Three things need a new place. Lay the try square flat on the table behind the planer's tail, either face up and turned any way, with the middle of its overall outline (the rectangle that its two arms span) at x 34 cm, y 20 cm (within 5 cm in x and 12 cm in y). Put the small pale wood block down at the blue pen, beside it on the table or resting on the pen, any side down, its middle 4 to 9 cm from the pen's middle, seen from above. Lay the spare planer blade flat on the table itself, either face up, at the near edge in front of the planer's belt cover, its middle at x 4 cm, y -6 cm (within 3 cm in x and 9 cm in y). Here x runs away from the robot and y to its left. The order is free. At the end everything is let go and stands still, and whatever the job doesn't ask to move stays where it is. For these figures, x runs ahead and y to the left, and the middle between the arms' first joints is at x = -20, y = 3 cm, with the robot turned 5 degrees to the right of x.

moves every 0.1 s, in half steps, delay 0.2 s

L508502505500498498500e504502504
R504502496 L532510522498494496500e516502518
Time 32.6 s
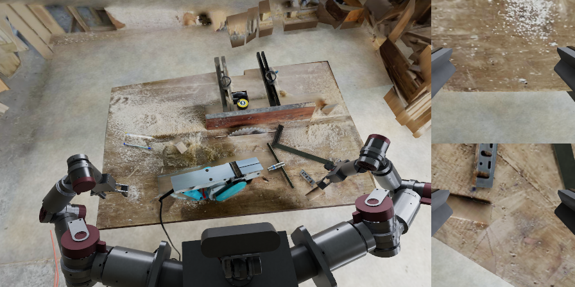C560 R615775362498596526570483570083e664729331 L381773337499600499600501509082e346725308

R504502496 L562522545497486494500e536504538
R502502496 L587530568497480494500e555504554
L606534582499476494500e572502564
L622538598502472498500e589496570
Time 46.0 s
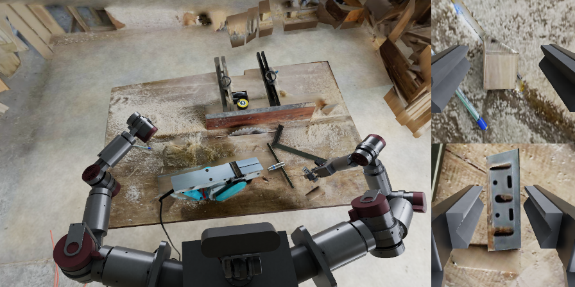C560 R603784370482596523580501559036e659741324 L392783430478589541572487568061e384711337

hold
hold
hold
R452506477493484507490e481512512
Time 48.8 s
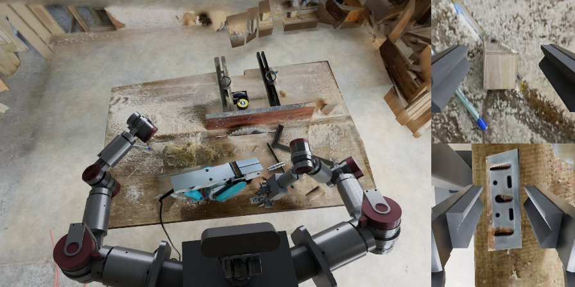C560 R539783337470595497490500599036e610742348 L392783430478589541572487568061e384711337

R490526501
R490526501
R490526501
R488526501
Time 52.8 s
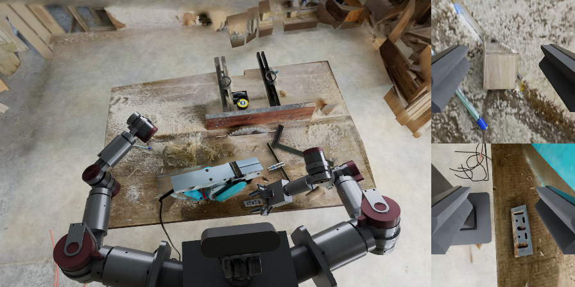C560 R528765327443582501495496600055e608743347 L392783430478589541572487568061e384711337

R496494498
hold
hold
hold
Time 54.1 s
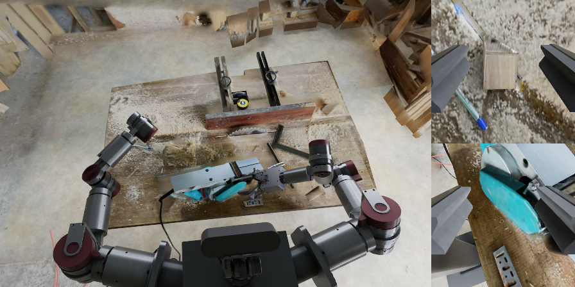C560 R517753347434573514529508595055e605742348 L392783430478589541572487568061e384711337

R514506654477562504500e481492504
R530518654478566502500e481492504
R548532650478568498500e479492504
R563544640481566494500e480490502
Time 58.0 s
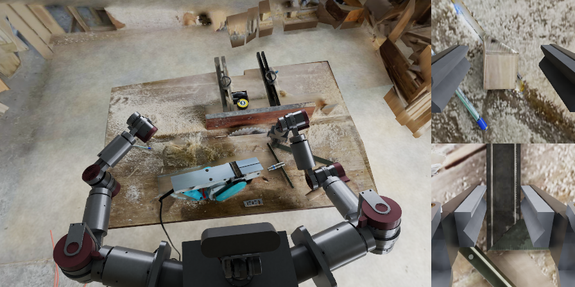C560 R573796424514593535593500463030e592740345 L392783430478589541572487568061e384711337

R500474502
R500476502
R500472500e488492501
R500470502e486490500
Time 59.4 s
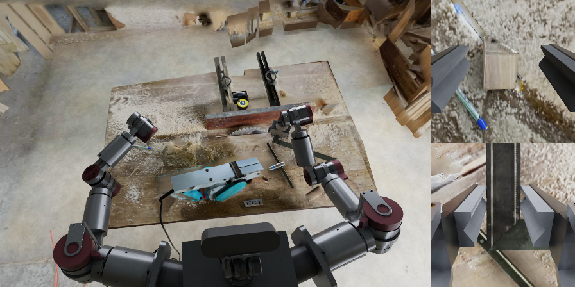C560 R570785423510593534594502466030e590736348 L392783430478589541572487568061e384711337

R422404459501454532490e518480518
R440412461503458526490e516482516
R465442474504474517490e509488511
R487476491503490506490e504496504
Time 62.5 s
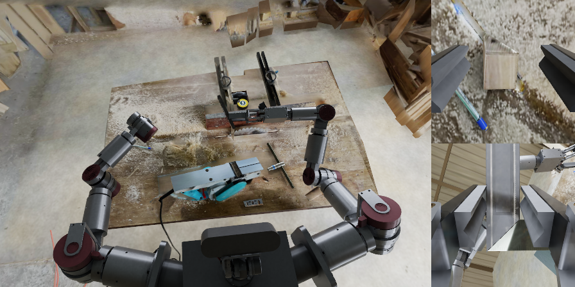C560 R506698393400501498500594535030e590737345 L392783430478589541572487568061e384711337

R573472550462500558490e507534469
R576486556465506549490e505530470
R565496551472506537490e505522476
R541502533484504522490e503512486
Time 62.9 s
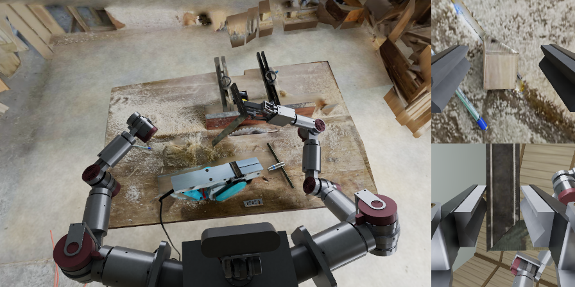C560 R519690400410457501457590508030e591745339 L392783430478589541572487568061e384711337

R517502514493502509490e501506494
R504502502
hold
hold
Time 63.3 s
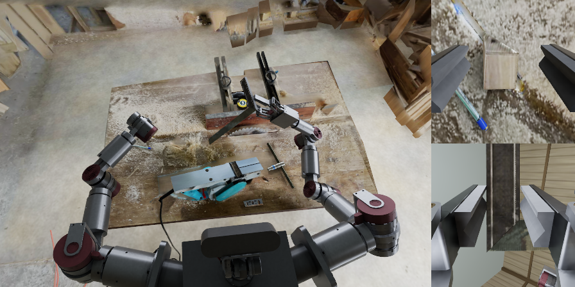C560 R526690406417445509445583501030e592747336 L392783430478589541572487568061e385711337

hold
L560464523509506491500e508490505
L716364565532522465500e537458516
L683384554525520471500e531464513
L768304533535534459500e550440517
L709344518526524467500e537454512
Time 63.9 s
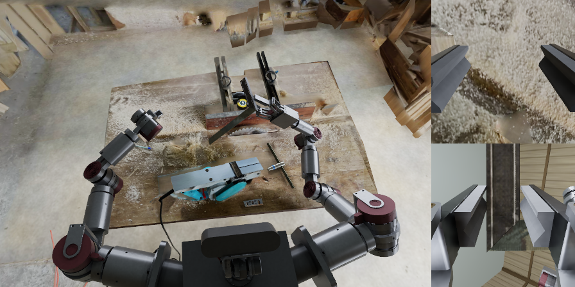C560 R526690406417445509445583501030e592747336 L415769437493585552574469560061e388707339

L805246468535542451500e559428510
L723312466526530465500e542448506
L781240397533546457500e558426500
L692320416522532468500e538448500
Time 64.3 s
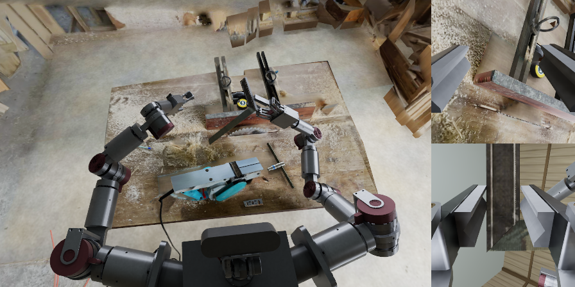C560 R526690406417445509445583501030e592747336 L465730438528570566571438534061e397696341

L697300370524540468500e543442495
L661334368517534472500e537450492
L591404417511522487500e523468494
L516484486
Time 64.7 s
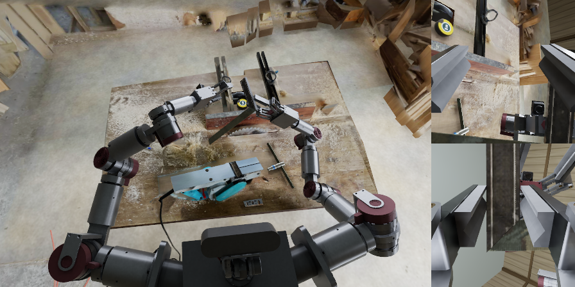C560 R526690406417445509445583501030e592747336 L508689416561547564558418505061e405685341

hold
hold
hold
hold
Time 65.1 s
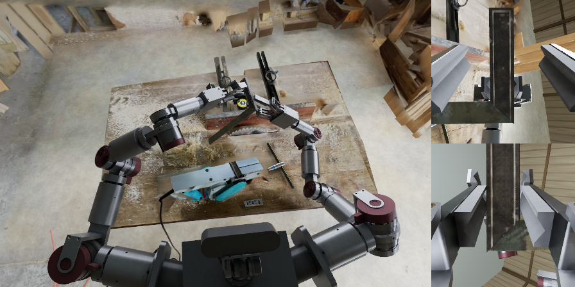C560 R526690406417445509445583501030e592747336 L515682410566543562555417499061e408681340

L518514502e510500499
L553540508e527500495
L559546508e531500495
L532526501e518502498
L506506499
hold
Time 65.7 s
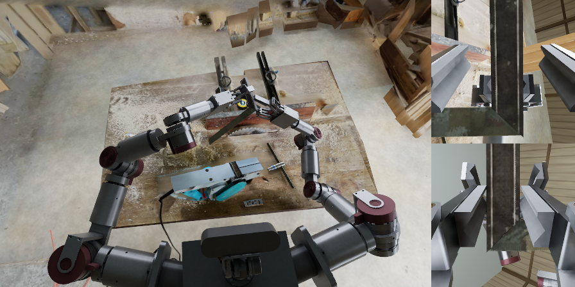C560 R526690406417445509445583501030e592747336 L523689412565544562556417499061e412681339

hold
hold
L502500500500500500460
L500500500500500500460
L500500500500500500460
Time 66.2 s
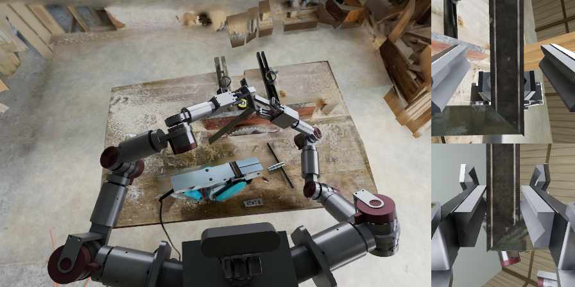C560 R526690406417445509445583501030e592747336 L524689411566544562556417499056e412682339

L500500502500500500470
L500500500500500500471
L500500500500500500471
L500500500500500500471
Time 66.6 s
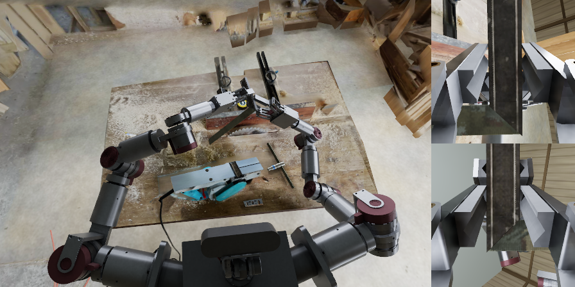C560 R526690406417445509445583501030e592747336 L524689411566543562556417499030e412682339

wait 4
R500500500500500500523
R500500500500500500523
R500500500500500500520
hold
hold
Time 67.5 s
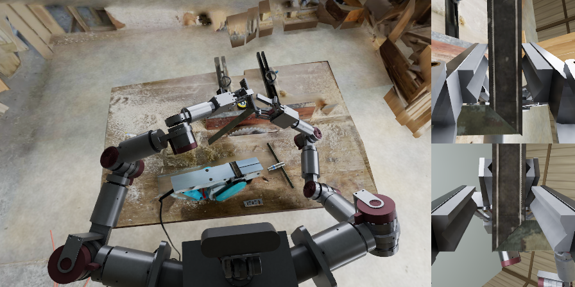C560 R526690406417445509445583501049e592747336 L524690412565544561556417500030e412682339

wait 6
R530526499e522506500
R603580495e572520500
R664610487e613526496
R646586486e599518495
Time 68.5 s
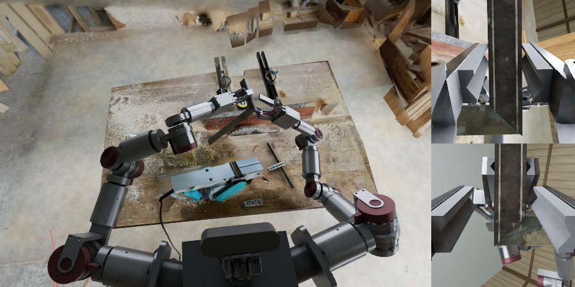C560 R531693405417444508444583501051e595748336 L524690412565544561556417500030e412682339

R571540494e549506497
R516510500
hold
hold
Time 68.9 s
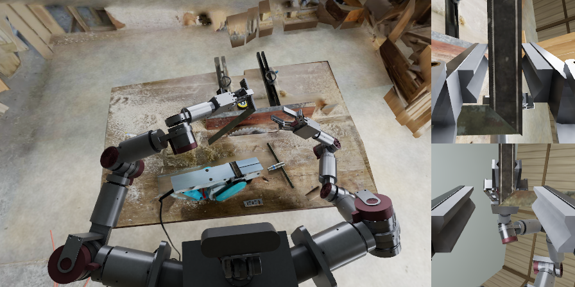C560 R553707403417445509444583501051e610752335 L524690412565544561556417500030e412682339

hold
L496528504497498506490e502502500
L474604513489496523490e508508499
L442698518481492544490e514516498
L402764512471486561490e522522498
L360784495466486571490e529526495
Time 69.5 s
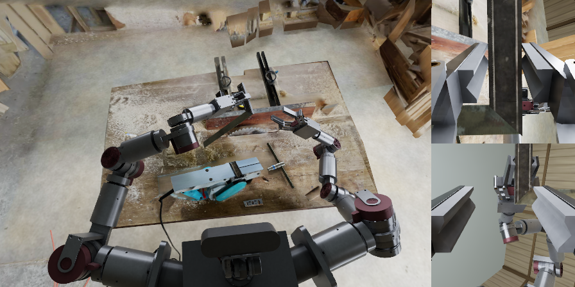C560 R553707403417445509444583501051e610752335 L520704413559554561565424505030e413683339

L328770473466486573490e527532495
L315732458466486569490e527534495
L324680451468488559490e525530495
L360624455475492544490e519524496
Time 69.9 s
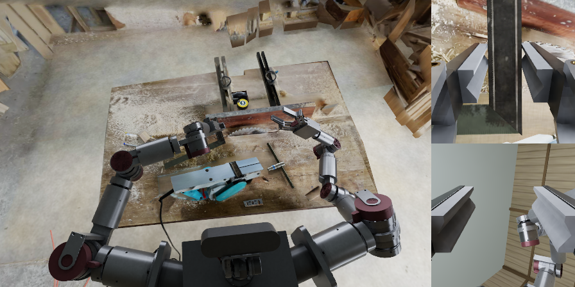C560 R553707403417445509444583501051e610752335 L489760411516587547592469525030e418688339

L413568471485494527490e510516497
L465526486495498512490e506506499
L494506495
hold
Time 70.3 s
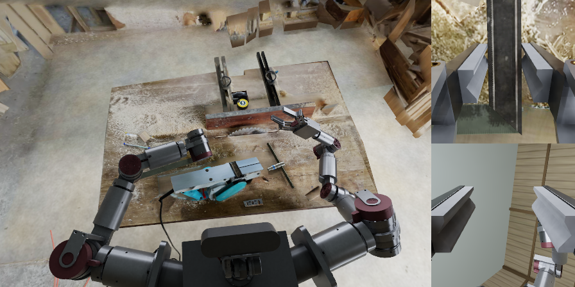C560 R553707403417445509444583501051e610752335 L464783403489593534594500533030e422692338

hold
hold
L498512500
L498524500
L500528500
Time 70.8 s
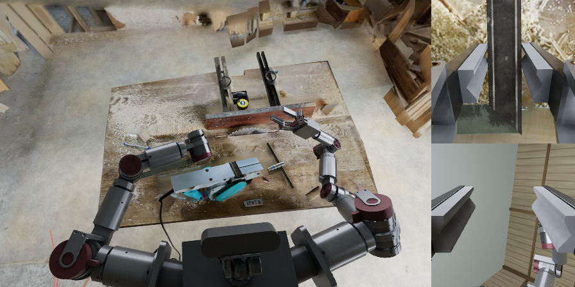C560 R553707403417445509444583501051e610752335 L464783403488593534595500532030e422693338

L500520498
L500520498
L498526500
L498528500
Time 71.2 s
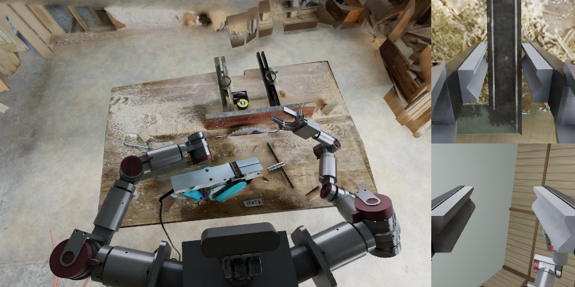C560 R553707403417445509444583501051e610752335 L464788403488593534595500532030e422695338

L500526500
L500516498
L500514498
L500516502
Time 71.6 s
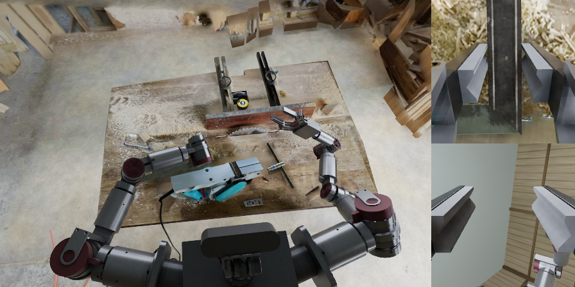C560 R553707403417445509444583501051e610752335 L464793403488593534595500532030e423698337

L500514500
L500512498
L500506500500500500522
L500504500500500500522
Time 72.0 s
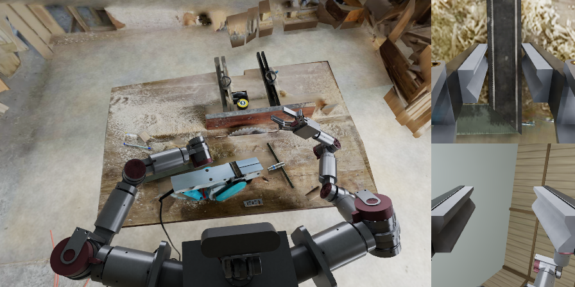C560 R553707403417445509444583501051e610752335 L464795403488593534595500533030e423700337

L498502500500500500519
hold
hold
hold
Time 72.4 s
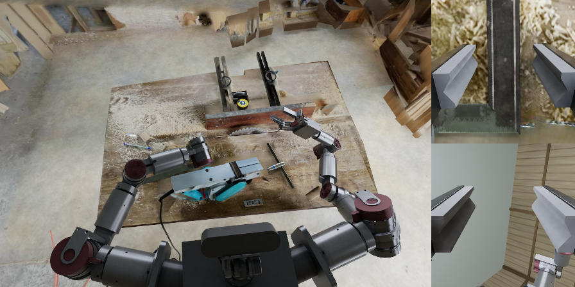C560 R553707403417445509444583501051e610752335 L464796403488593534595500533050e423700337

hold
L500488500
L500476500
L500476500
L500476500
L500472500
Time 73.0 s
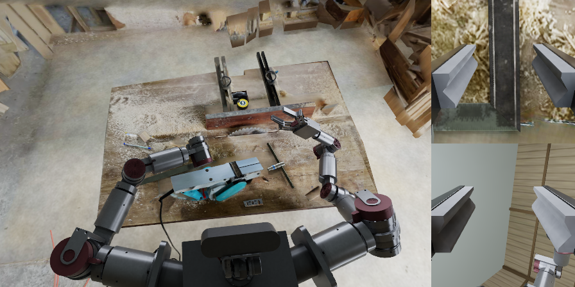C560 R553707403417445509444583501051e610752335 L463793403488593534595500532050e423698337

L500476502
L500488502
hold
hold
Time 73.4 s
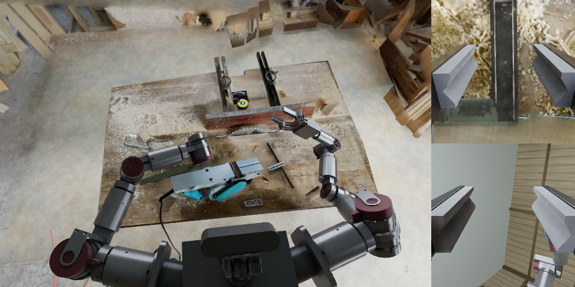C560 R553707403417445509444583501051e610752335 L463789403488593534595500532050e422696337

hold
L494492497e494494501
L474470495498498500500e473480509
L448442494496496500500e444460514
L429418490e420446514
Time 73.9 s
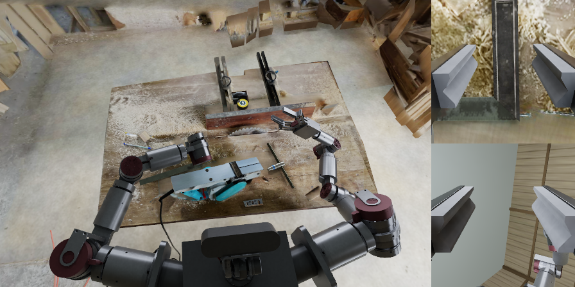C560 R553707403417445509444583501051e610752335 L462787403488593534595501532050e420694338

L419400485e404438510
L415394483e401436499
L420398481502500500500e408444492
L435418483504500498500e425458488
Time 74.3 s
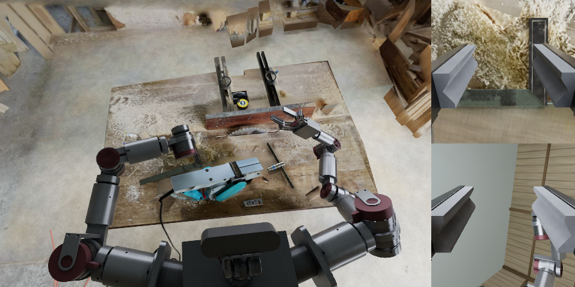C560 R553707403417445509444583501051e610752335 L448770399488594532594501533050e404684340

L457448489e449474490
L482478498e480490496
L496494502
hold
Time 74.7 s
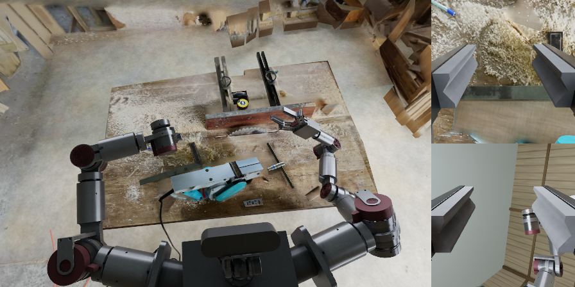C560 R553707403417445509444583501051e610752335 L437756396488593533594500533050e391676339

hold
hold
hold
hold
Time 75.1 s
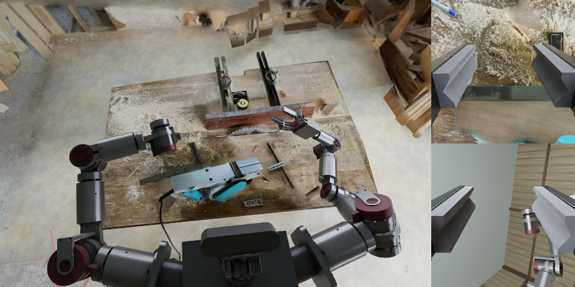C560 R553707403417445509444583501051e610752335 L437756396488593533594500533050e391676339

hold
hold
hold
hold
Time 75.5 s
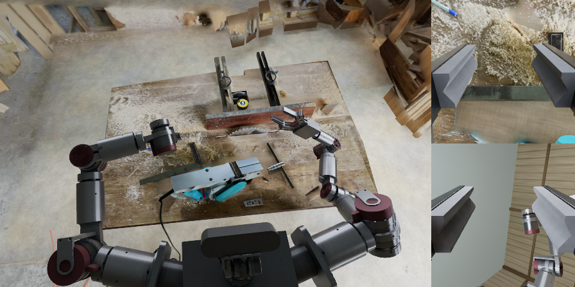C560 R553707403417445509444583501051e610752335 L437756396488593533594500533050e391676339

hold
hold
hold
hold
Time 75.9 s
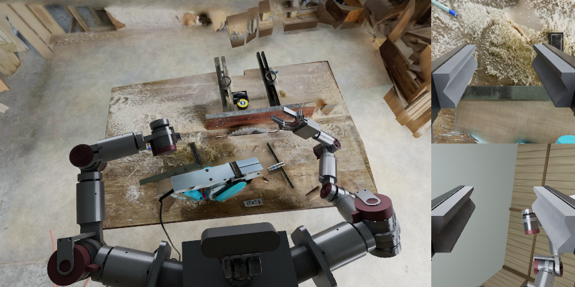C560 R553707403417445509444583501051e610752335 L437756396488593533594500533050e391676339

done
